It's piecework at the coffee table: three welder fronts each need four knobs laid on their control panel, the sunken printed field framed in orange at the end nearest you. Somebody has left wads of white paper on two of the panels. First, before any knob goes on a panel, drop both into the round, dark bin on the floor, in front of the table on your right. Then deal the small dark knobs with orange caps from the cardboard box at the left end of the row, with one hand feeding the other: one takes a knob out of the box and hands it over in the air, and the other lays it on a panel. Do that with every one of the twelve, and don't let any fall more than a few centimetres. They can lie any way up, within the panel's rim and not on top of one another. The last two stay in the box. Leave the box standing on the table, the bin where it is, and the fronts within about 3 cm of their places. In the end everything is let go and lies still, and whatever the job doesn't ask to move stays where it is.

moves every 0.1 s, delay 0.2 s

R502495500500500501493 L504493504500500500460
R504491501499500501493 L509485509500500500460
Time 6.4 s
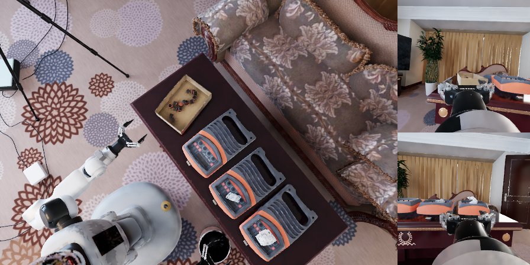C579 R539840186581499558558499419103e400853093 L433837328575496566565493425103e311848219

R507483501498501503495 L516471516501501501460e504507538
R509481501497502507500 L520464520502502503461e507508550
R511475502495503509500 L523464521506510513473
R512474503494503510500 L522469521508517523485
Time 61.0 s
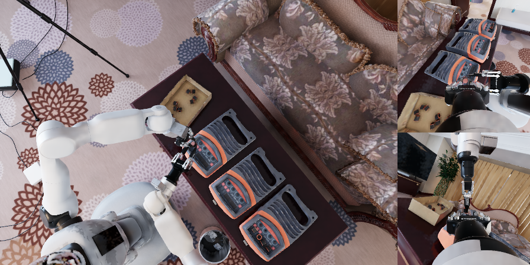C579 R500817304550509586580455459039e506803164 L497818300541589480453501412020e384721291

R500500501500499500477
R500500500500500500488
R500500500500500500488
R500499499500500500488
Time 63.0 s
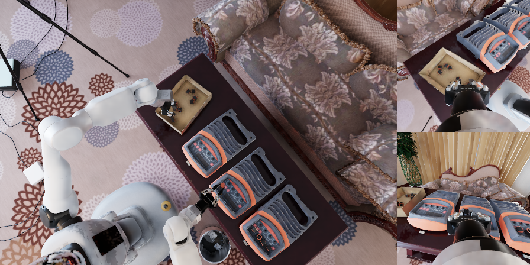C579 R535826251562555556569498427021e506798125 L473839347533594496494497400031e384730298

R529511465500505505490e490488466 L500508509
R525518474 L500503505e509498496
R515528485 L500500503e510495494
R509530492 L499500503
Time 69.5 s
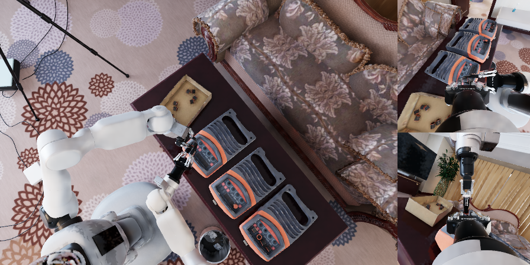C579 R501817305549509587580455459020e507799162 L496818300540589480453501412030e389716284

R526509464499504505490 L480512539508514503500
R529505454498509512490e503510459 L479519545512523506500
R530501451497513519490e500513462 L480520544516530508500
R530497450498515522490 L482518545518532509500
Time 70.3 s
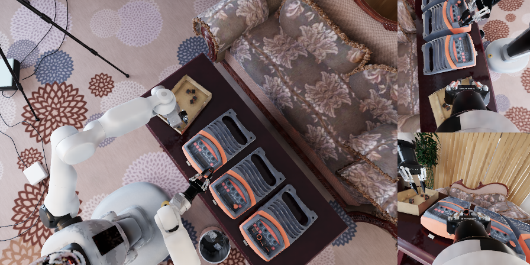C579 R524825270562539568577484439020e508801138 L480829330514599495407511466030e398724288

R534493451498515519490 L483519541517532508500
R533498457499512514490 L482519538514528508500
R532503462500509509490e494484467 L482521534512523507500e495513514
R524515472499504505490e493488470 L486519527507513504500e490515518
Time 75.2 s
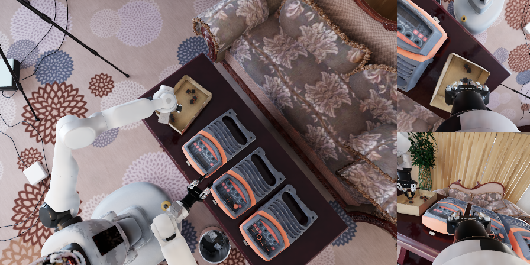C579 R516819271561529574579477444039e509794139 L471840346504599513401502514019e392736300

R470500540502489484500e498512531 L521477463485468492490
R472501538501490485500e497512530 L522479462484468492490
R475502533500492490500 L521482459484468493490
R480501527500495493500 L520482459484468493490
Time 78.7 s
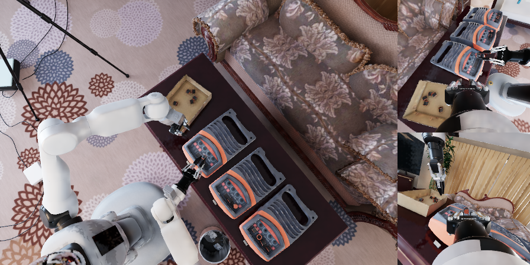C579 R515824285559526577581471448021e508801149 L486823320529594484455499411030e387726294

R534493448497516523490 L475524566508495516500
R535492449498516522490 L475524566508496516500
R533495455499514518490 L478523561506496513500
R531500461499512514490e499480471 L481521554506497510500
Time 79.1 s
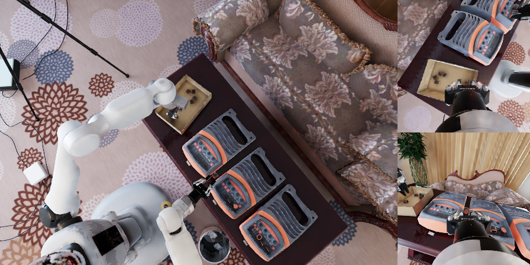C579 R528826263561552560572495431021e508800137 L475834344506600494461497408030e400734295

R526511469499507508490e497483471 L487516539504498505500
R524515476500503502490 L492513525502499502500
R515526485 L496506513
R509530493 L497503507
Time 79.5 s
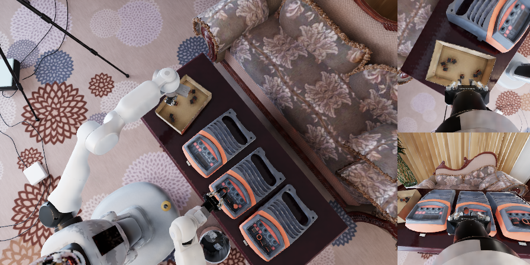C579 R538828250559560553565503424021e507796127 L470841359498600498464497407030e409745297

R504526499 L499500503
R503520499e500498499 L499501502
R501509499e501495499 L498501501
R501503498 L498501502
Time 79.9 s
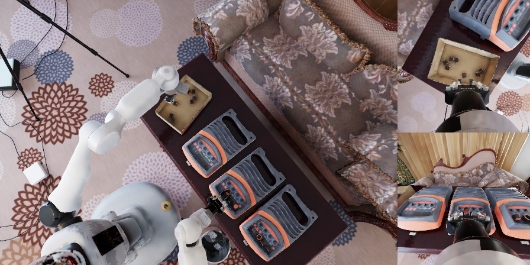C579 R540838249559561553565504424021e506798123 L469841360498600498464497407030e409747298

hold
hold
hold
hold
hold
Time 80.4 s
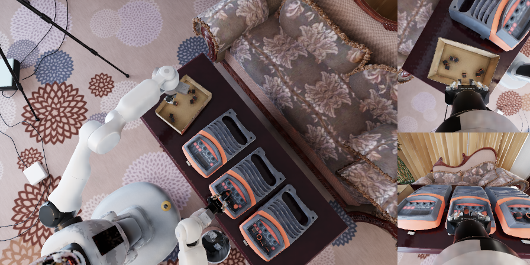C579 R541839248559561553564503424021e506797123 L469842361497600498464498407030e409747298

hold
hold
R500500501500500500514 L502508500
R500500501500500500510 L503515501
R500500500500500500508 L503523501
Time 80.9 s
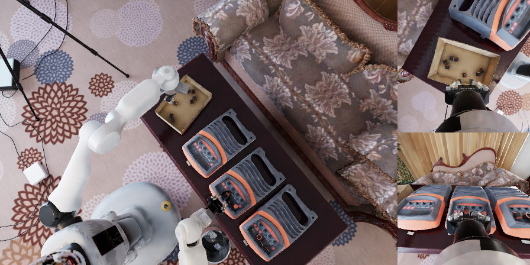C579 R541839248559561553564503424022e506797122 L469842361497600499464498407030e410748298

L504525501
R497494498 L504523499
R495487496e501488498 L503520498
R491479497500500500510e501485500 L502514499
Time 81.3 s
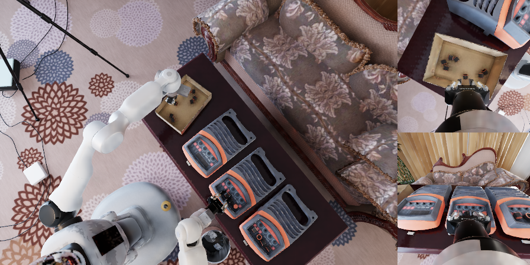C579 R540838248559561553564503424029e506796122 L469852361496600499464498407030e411752299

R488476498500500499510 L502511498
R483478506500498498508 L502506498500500499479
R480479513501497497500 L502502498500500499479
R476482520501495492500 L502500498499500499484
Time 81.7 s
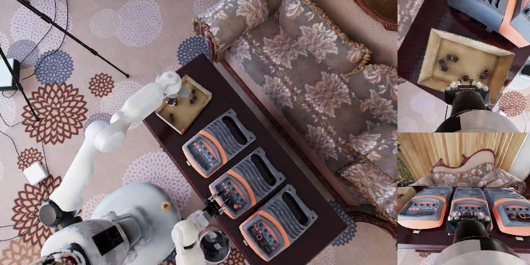C579 R536831247560561552564503424038e507792124 L470856362496600500464498407025e412755300

R474484525502492489500e504493519 L502499499499500499490
R468491532502489486500e504497522 L502488499499499499490
R469493536502488483500 L502478498499499499490
R464498540502486482500 L505467495
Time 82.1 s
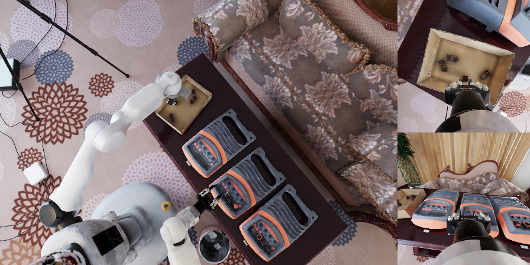C579 R528822257563549560571494430039e508791131 L469856361496600499463497407020e411753299

R464500540502486482500 L506463491
R464501541502486482500 L511464477499502496490
R465500541502486482500 L514467467498502492490
R468501540502487483500e498516529 L520472452495503489490
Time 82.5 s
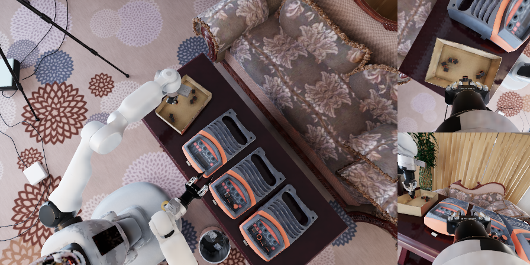C579 R514818275561527575579476444039e509793143 L472842358499600499463499407020e408745297

R469501539502488483500e497517528 L523477442493504487490e472463490
R474503534501491487500 L525480434493504486490
R478503529500494491500 L524479432493504486490
R485500521500497496500 L525480429492504486490
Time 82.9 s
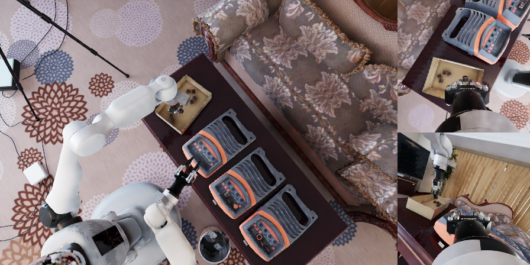C579 R500816291551511585580458457039e509796154 L482830338517598493459501409020e398731294

R490500515 L526479430493505485490
R496499508 L523481436494504487490
R499499503 L521483441495503490490
L515488457497502495490
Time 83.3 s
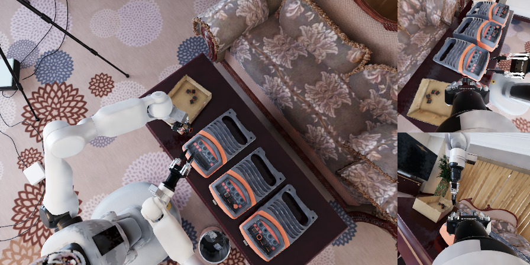C579 R495816297549509587580455460039e508797161 L492822313536592484454502411020e388723292

L509491469498501498490
L505495485
L502497493
L501499498
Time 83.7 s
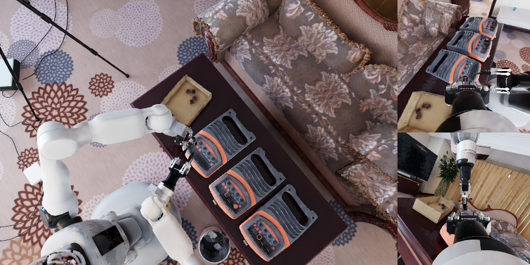C579 R496816297549509586580455459039e508797161 L496818301540590481452502412020e385721291

L501499498
L501499498
L501499498
L501499498
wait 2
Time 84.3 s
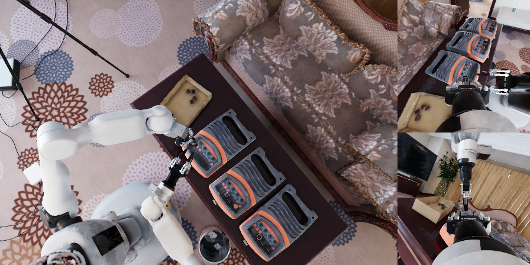C579 R496816297549509586580456459039e507797162 L497818300540590480453502412020e385721291

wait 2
R507501509
R513503517
R516503518
R515502516
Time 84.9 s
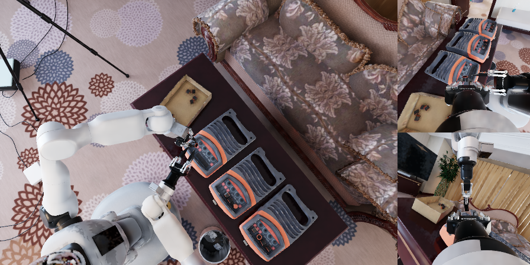C579 R498817300549510586580456460039e507797163 L497818300540589480453502412020e385721290

R509500510500500499468 Le504495494
R503499503500500499468 Le504495494
R499499500500500499477e500504499 L499500502
R498500500500500499489 L499500501
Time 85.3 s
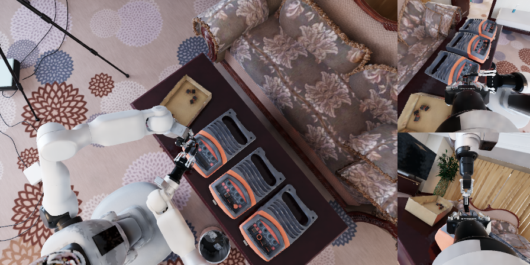C579 R502818304550509586579455459019e507797165 L497818300540589481453502412020e385720289

R498499501500499500489
R499499501500499500489
L500500501500500500514
L500499500500500500513
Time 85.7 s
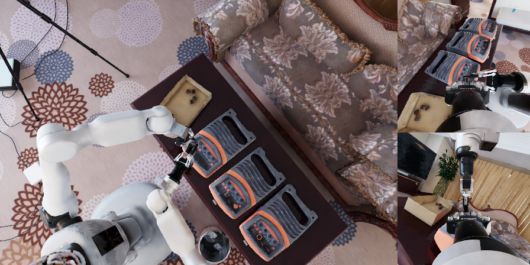C579 R502818304550509586579455459019e507798164 L497818300540589480453502412020e386719289

R503504496 L496496505500500500510
R507509492 L493492510
R518512477499504505490 L491500528503505501500
R525511464498507510490 L489510545507509502500e508508506
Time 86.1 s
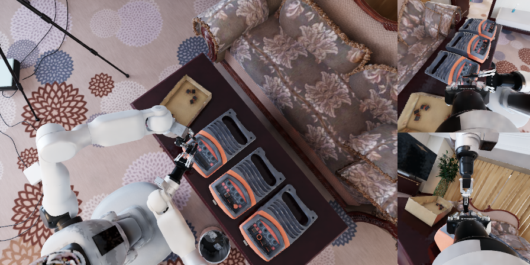C579 R502818304549508587580455460019e507798161 L496816300540589479453501412031e386720289

R527503456498511517490 L490516551514517503500
R528500452497515522490e501511468 L491516549520526505500
R527496452497516524490e500509472 L493514545522529506500
R528497452497516525490 L493514545522529506500
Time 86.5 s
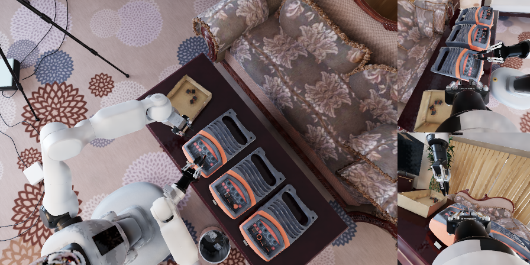C579 R515824286559526577580471448019e508799151 L491821318532594487431513429031e390722290

R529496454497516523490 L492514544522530506500
R529496456497516522490 L492515544522530506500
R527500463498513518490 L492515544522529505500e507507502
R527504468499511513490e500482476 L491516543522529506500e504506504
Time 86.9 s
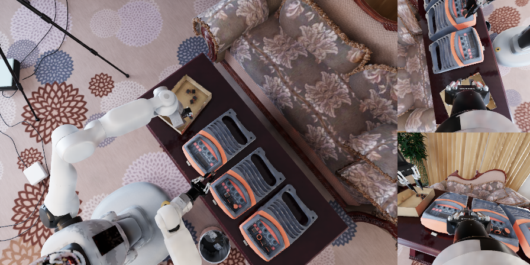C579 R525827266560553560573495432019e509799140 L488827336523597505407524472031e397724289

R522514475499506507490e499485475 L491516541521530506500
R520518481499502502490 L490518540521530506500
R512526489 L490518539521530507500
R508528495 L490520538521530507500
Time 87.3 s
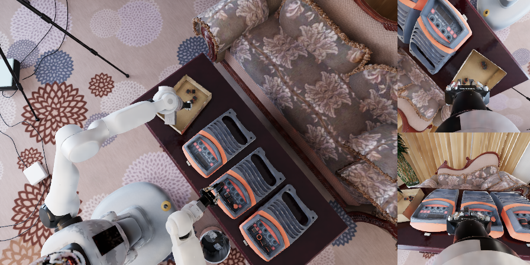C579 R534830256559560554566503425019e508796133 L486832355524593528404518522031e399726290

R503523499 L491521537517524506500e495514515
R502518498e500499498 L491523537513518505500e495518518
R501509499e501494499 L496520529507510502500
R502504499 L499515521503503500500
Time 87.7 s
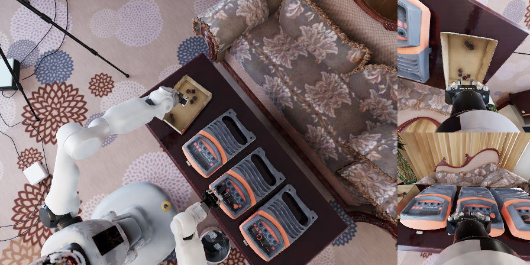C579 R535839255558561554566503425019e508798130 L484839371529586541418500557031e399730293

L500507512
L498503506
L499500503
L499500503
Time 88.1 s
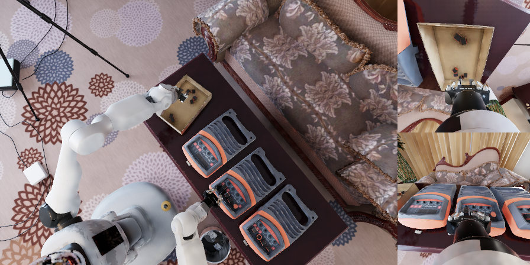C579 R536840255558561554566503425019e508797130 L484843375530586542420499559031e400734296

L499500503
L499500503
L499500502
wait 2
L499501501
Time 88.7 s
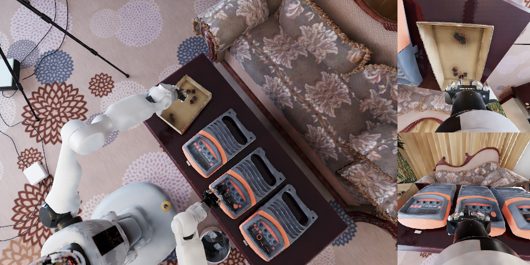C579 R536840255558561554566503425019e508797130 L484843376530585543420499560031e400735296

L499501501
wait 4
R500500500500500500514 L500507502
R500500500500500500510 L501514504
R500500500500500500508 L504521506
L507521508
R498495498 L507518508
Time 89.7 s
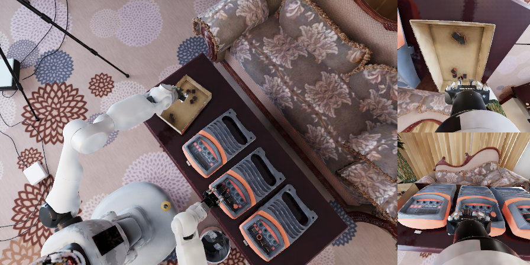C579 R536840255558561554566503425028e508797129 L484848377530585542420498560031e401738297

R496491497 L507514508
R492484497 L506509506
R490479497e501485499 L505507504
R488478501501500499512e502484502 L504502502500500500477
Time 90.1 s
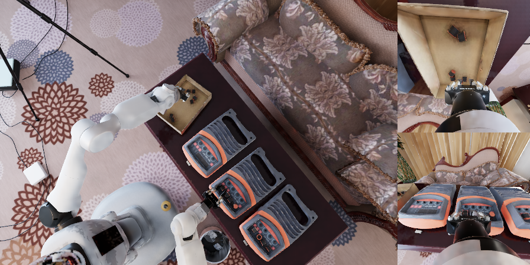C579 R535838254558562553566503425028e508795129 L486855380530586542420498559031e405743299

R488481503501499498512 L503500500500501500477
R483486508500497497509 L502498500500501500484
R483487510501496495500 L501499500500500500491
R481488516502494492500 L498489495500500500491
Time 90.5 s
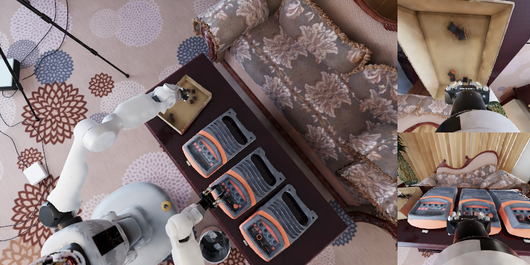C579 R531830254560560554566502425038e509791131 L486856381530586542420498560019e405744299

R480490517501493490500e502492513 L494480491500500500491
R476492522501491488500e502493517 L493468481499498499490
R475492526502490486500 L490464473498496499490
R472496530502489485500 L496467462490487497490
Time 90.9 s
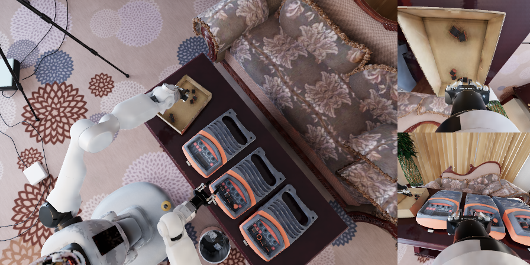C579 R524824262562549561572494431039e509790136 L484849377529585543419498559019e402739297

R470498531502488485500 L500472456483478496490
R470500532502488485500 L506476453480473495490
R472499531502488484500 L509477454479471494490
R472500531501488484500 L511481454478470494490
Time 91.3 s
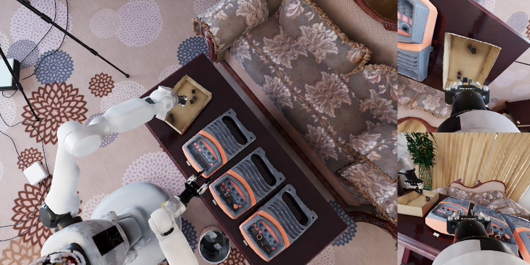C579 R514819275561531573579479443039e510790145 L483838361523592532406512532019e398730293

R474500531501489485500e498512522 L512481455478469494490
R476499529502490486500e498513521 L513482454478469494490
R479501526502492488500 L513482453478469493490e488500505
R482501522500494492500 L513483453477469493490e484500507
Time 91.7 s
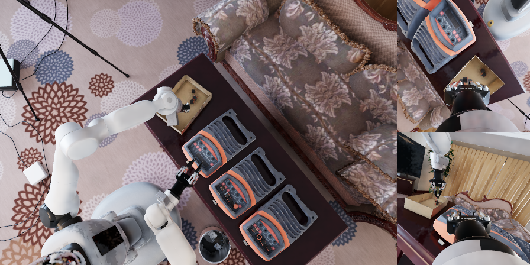C579 R503816288554514583580462454039e509792153 L487832341521597511404522482019e396727292

R484501520500496495500 L512484450476469493490
R489498515500498497500e497508515 L511484450477469494490
R492500510e497509511 L511484450477470494490
R496499505 L510485451480474495490
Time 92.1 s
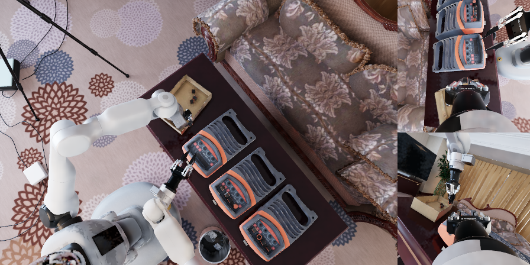C579 R497816296549509586579454459039e508794160 L492825322530595492427517434019e390727294

R498499502 L509486452483479496490
L507488460490489497490
L505492469496496499490
L503495483
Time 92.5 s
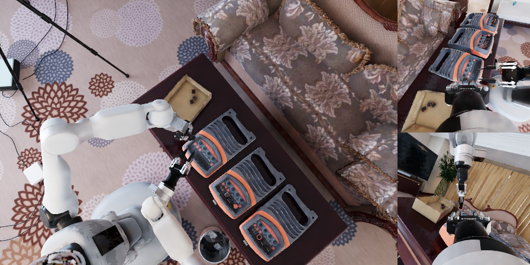C579 R496816297549509587579455460039e508795162 L496820304540590481452503413019e384725295

L502497492
L501498497
L501498497
L501498498
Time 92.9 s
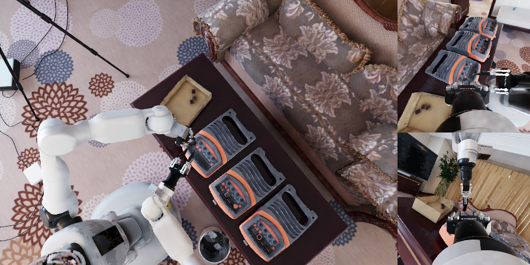C579 R496816297549509586579455459039e508795162 L497819301540590481453502412019e383724294

L501498498
L501498498
L501498497
L501498497
L501498498
L501499498
L500499498
L500499498
L501499498
L501499499
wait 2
L501499499
L501499499
R505502510
R511504519
R513504521
R512504517 Le505491490
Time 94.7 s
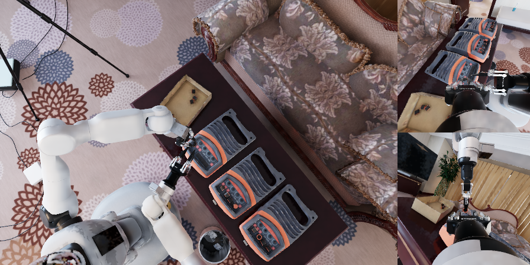C579 R497817301549510587580455460039e507796163 L497818300540590481453502412019e383724294

R506502510501500500469e498506505 Le505491490
R503501503501500500469e499506501
R500501500500500500477
R500500500500500500487
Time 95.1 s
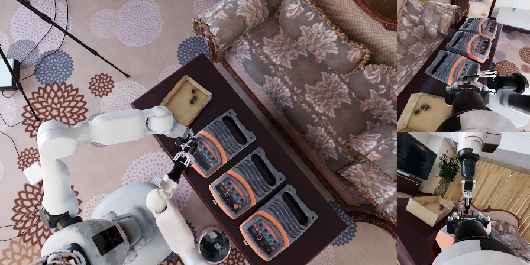C579 R500818305549509587580455459021e507797166 L497818300540590481453502412019e384722292

R500500500500500500487
R500500500500500500487
L500499500500500500514
L500499500500500500513
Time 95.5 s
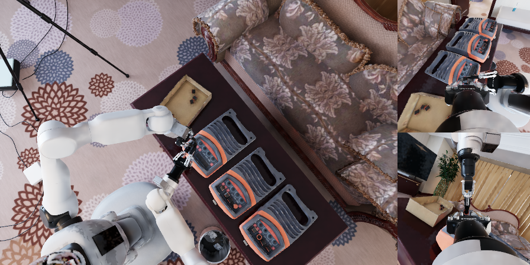C579 R500818305549509587580455459021e507797166 L497818300540590481453502412019e384722292

R505506496 L497496504500500500510
R509511492499501501490 L495493508e499493494
R515512482497507511490 L495500526502502501500e508498496
R516508475495511521490 L497508540505505503500
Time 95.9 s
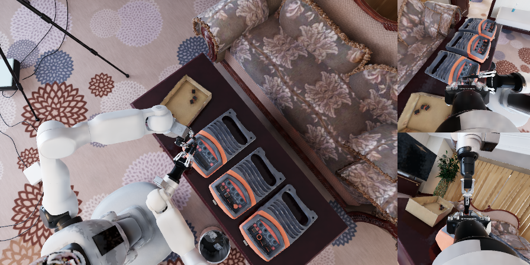C579 R502819304550509586579455458021e507798164 L496817301540589480452501412030e386722291

R516497472496514525490 L497517551513512508500
R518495471496516527490e500507495 L499519553519518512500
R515499476496515526490e500503498 L502517552522521513500
R515502480497513523490 L501517553522522514500
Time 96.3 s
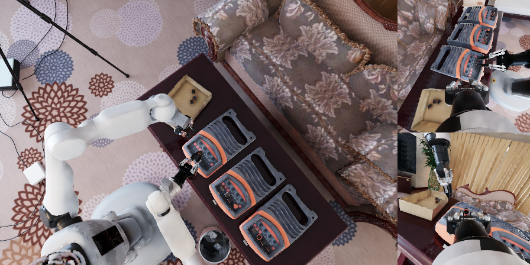C579 R510825292558536573581479445021e507800161 L494822318528595488437508423030e395724289

R515510486497512520490 L500517552522522514500
R514515489497512518490 L501517551522521514500e532524498
R511521495498508511490e501490501 L500517550522521514500e527525500
R508523500500503505490e502490497 L502518547520522513500
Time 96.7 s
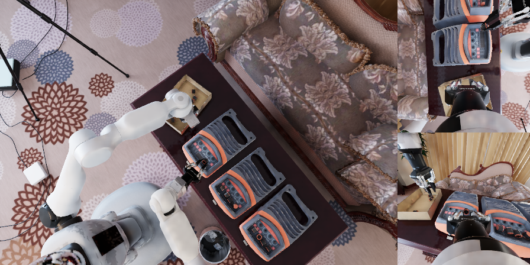C579 R515830284555558560573500432021e507800161 L493829340507599514414513451030e411731286

R507520500 L501518547521522514500
R505516500 L499519549521522514500
R502509500 L500520544516518511500e513524505
R500505499e502489501 L498521540512512509500e507527511
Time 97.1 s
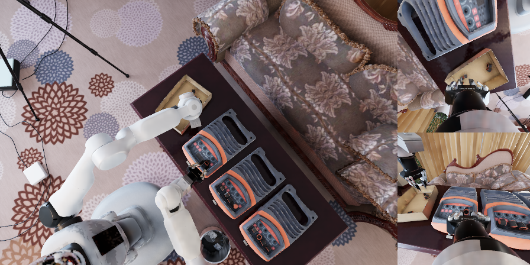C579 R517837285554560558571503430021e507798161 L493835360498591542401505484030e420740285

Re502484501 L500518528506506504500
R502499500 L501515518502502501500
L501506510
L499502506
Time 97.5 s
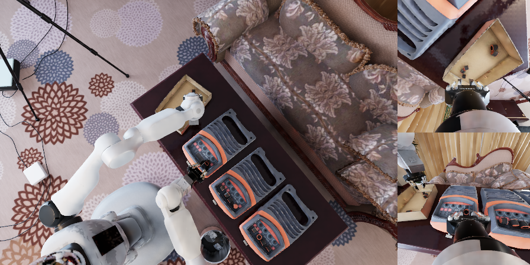C579 R517839285554561558571503430021e508797161 L493842371496586551400498495030e424748287

L500500502
hold
hold
hold
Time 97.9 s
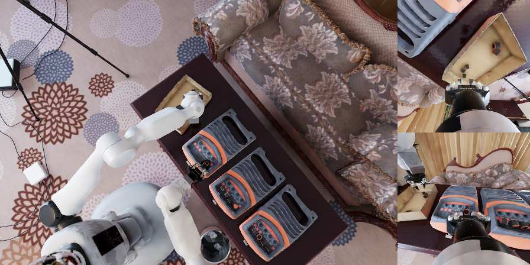C579 R517839285554561558571503430021e508796161 L493843372496586551400498494030e424749287

hold
hold
R500500499500500500514 L501508503
R500500499500500500510 L501515506
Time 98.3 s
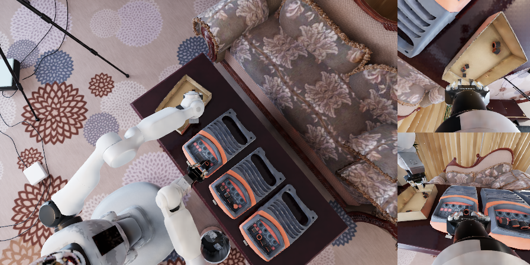C579 R517839285554561558571503430021e508796161 L493843373496586552400498495030e424751288

R499500500500500500508 L501521510
Re501487502 L500522513
R498496499e501483501 L499519513e499523510
R498491497 L499516511e498520510
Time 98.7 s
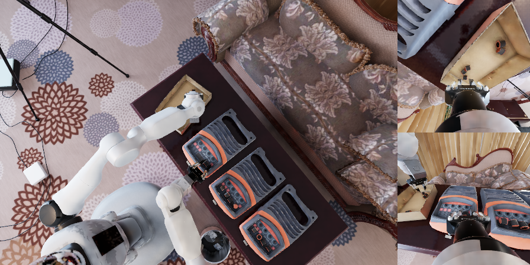C579 R517839284554561558571504430030e508795160 L493850376496586551400498495030e426756289

R495488496 L501511507
R493486496 L500508505
R492483498501498496500e501483499 L499503504500500500479
R492484499501497494500e501481498 L499501502500500500479
